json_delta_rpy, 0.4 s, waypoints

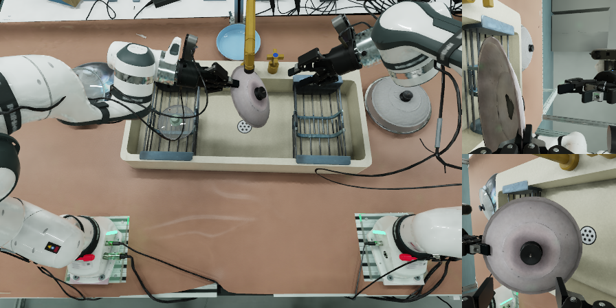R 426 -151 349, 2 77 -64, -3 -64 -77, 67. L 430 28 317, -6 -95 -29, 0 -29 96, 4. Camera -38 30 1035, 32 1 -95, 0 -100 -2

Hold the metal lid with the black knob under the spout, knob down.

{"right": {"position": {"x": -0.1, "y": 0.4, "z": 0.5}, "rotation": {"roll": -0.4, "pitch": 0.3, "yaw": -0.1}, "grip": 0.74}, "left": {"position": {"x": 2.3, "y": 1.8, "z": -2.0}, "rotation": {"roll": -0.2, "pitch": -0.4, "yaw": 0.4}, "grip": 0.00}}
